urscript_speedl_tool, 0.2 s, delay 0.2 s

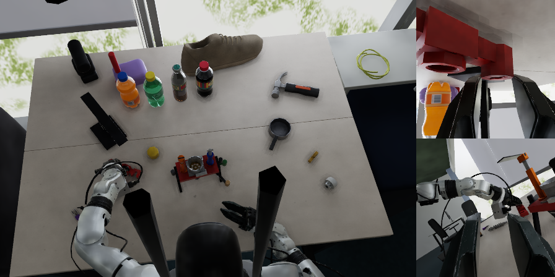R 41 938 243, -86 -37 35, 13 50 86, 24. L -323 1005 407, -32 72 62, -90 -4 -43, 27. Camera 1047, -1 90 44, 100 1 0

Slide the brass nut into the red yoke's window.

speedl(in_tool([0.000, 0.000, 0.000, 0.00, 0.00, 0.00]), a=5) # right
rq_move(179) # right
speedl(in_tool([0.020, -0.107, -0.146, 0.28, 0.24, 0.28]), a=5) # left
rq_move(255) # left
